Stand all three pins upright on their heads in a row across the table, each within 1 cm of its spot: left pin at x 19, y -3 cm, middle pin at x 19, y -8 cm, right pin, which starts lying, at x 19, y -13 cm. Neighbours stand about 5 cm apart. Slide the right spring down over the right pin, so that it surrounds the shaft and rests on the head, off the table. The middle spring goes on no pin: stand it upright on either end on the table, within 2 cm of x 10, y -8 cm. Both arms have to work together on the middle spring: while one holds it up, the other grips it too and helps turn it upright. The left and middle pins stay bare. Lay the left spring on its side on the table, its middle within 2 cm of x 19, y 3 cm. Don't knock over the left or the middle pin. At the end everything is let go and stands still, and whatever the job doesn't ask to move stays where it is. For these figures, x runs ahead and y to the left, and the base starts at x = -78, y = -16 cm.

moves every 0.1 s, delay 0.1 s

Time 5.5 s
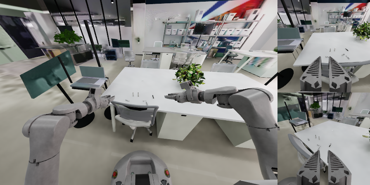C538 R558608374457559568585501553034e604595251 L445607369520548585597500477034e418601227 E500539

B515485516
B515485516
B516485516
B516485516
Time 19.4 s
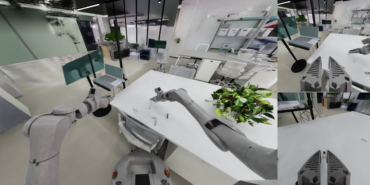C538 R542658416468571563589501545026e587595282 L451609371521548585597500476034e421603230 E500539

R506472472500497501500
R502484454504492503500
R496499438507486505500
R494512437506485505506
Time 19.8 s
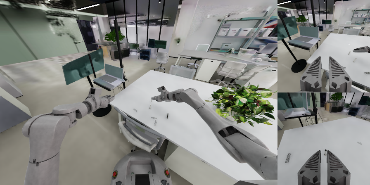C538 R544647408463567564587501550026e595596275 L451609371521548585597500476034e421603230 E500539

R495515446505488504506
R496513462504492503500
R497511473502494502500
R498506483501496502500
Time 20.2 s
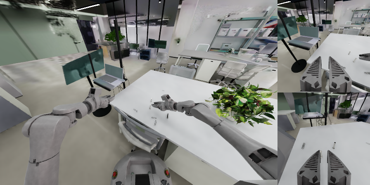C538 R542651387447558562577501564030e609596253 L451609371521548585597500476034e421603230 E500539

R499503490
R499503494501499500500
R498501496
R499501497
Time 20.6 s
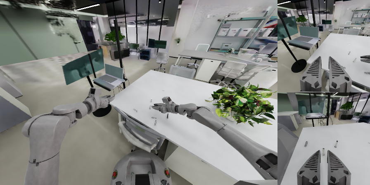C538 R541652384445556562575501566030e611595249 L451609371521548585597500476034e421603230 E500539

hold
hold
hold
R497504503
R494508506
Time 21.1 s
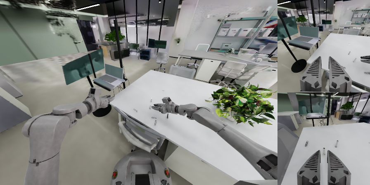C538 R541652383445556562575501566030e611595249 L451609371521548585597500476034e421603230 E500539

R489514512
R486517517
R487512516
R489506513
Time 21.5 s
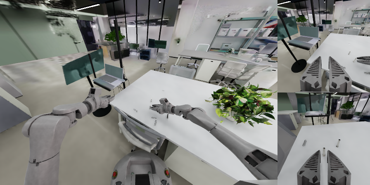C538 R537659387445556562575500566030e606598253 L451609371521548585597500476034e421603230 E500539

R492504508
R494503505
R496502502
R496501501
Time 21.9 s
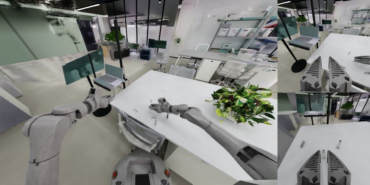C538 R535660391445556562575500566030e604599256 L451609371521548585597500476034e421603230 E500539

R496501500499499501494
R497501500499499501494
R498501499500499500488
R497501499500499500488
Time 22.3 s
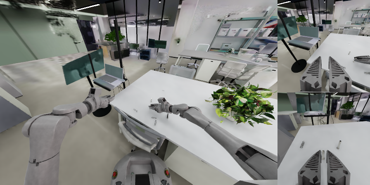C538 R535660391444556562575501567022e603599256 L451609371521548585597500476034e421603230 E500539

R497502499500500500490
R498501499500500500493
R498501499499500500494
R498501499499500500495
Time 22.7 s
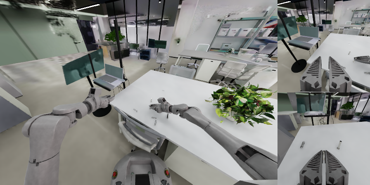C538 R535660391444556562575501567010e603599256 L451609371521548585597500476034e421603230 E500539

R499501499500500500495
R498501499500500501504
R498501499
R499502499
